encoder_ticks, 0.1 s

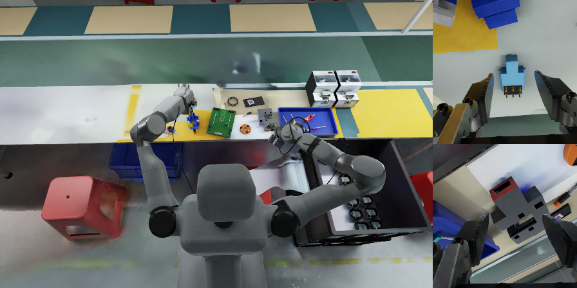R joints -113 -25 65 109 -26 4 -35, 568 -309 84, 63 9 -77, 34 86 38, 57. L joints 136 76 -68 -53 27 -34 20, 774 171 54, 50 -3 -86, 7 100 0, 41. Camera -160 26 1257, 47 -1 -88, -2 -100 0
758,1763,2788,3286,1751,2097,1645,57,3590,2913,1270,1445,2357,1657,2271,41

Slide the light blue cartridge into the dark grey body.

746,1707,2780,3248,1708,2156,1654,57,3590,2913,1270,1445,2357,1657,2271,41
